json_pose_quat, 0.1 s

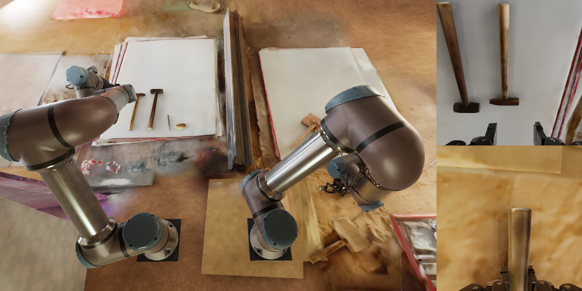R 246 -598 -15, -10 4 -99, 99 6 -10, 22. L 712 516 218, 56 0 -83, 0 100 0, 42. Camera -133 -41 1069, 51 2 -86, -1 -100 -2
{"right": {"position": [0.246, -0.598, -0.015], "rotation": [0.051, -0.687, -0.725, 0.017], "gripper": 0.022}, "left": {"position": [0.712, 0.516, 0.218], "rotation": [0.293, -0.001, 0.956, -0.001], "gripper": 0.042}}

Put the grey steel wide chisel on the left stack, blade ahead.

{"right": {"position": [0.246, -0.599, 0.055], "gripper": 0.000}, "left": {"position": [0.712, 0.516, 0.219]}}
